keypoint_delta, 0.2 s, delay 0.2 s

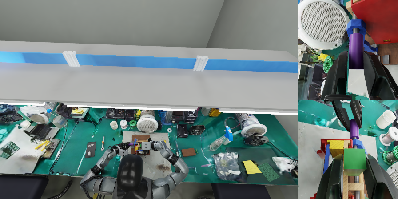R -41 905 315, -81 56 19, -2 -34 94, 21. L -136 953 338, 71 44 55, 2 77 -64, 18. Camera 1090, 2 76 64, 100 -2 0

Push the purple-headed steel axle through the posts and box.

R499501496501494520502508482 L505494505501495499502525478
